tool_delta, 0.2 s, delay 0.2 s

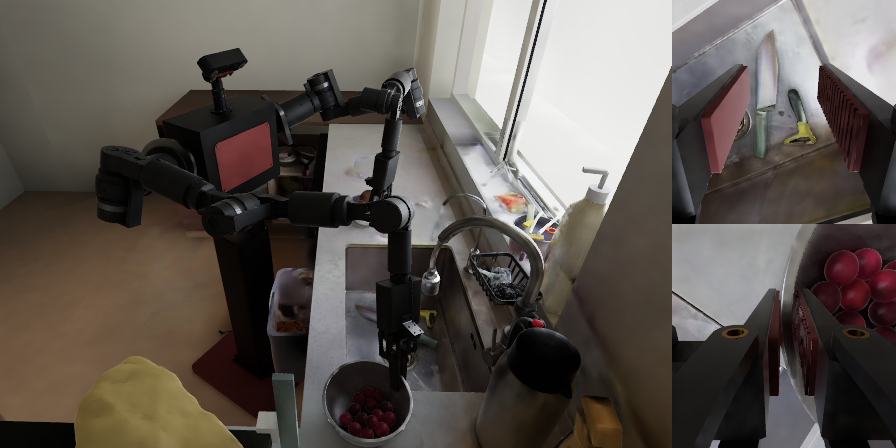R 129 749 512, 1 90 -43, -80 -25 -55, 9. L 126 702 1048, -10 99 -6, 49 10 87, 42. Camera 824, 0 57 82, 100 0 0

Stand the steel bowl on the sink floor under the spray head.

R507505483500500500491 L500500500500500500502
